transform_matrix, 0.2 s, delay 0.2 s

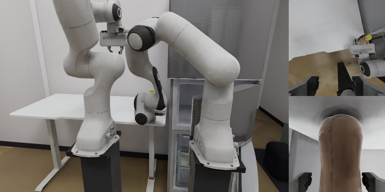R 442 50 500, 98 -12 -16, 12 99 -2, 78. L 374 271 885, 0 0 -100, -21 -98 0, 50. Camera -703 -60 937, 95 14 -28, 14 -99 0
right matrix: -0.161 0.116 0.980 0.442 0.001 0.993 -0.118 0.050 -0.987 -0.018 -0.160 0.500; gripper: 0.078
left matrix: 0.977 -0.213 0.003 0.374 -0.213 -0.977 0.000 0.271 0.003 -0.001 -1.000 0.885; gripper: 0.050

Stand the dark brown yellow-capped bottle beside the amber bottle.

right matrix: -0.157 0.107 0.982 0.446 0.014 0.994 -0.106 0.053 -0.988 -0.003 -0.157 0.493; gripper: 0.021
left matrix: 0.977 -0.214 0.002 0.374 -0.214 -0.977 0.001 0.271 0.002 -0.002 -1.000 0.885
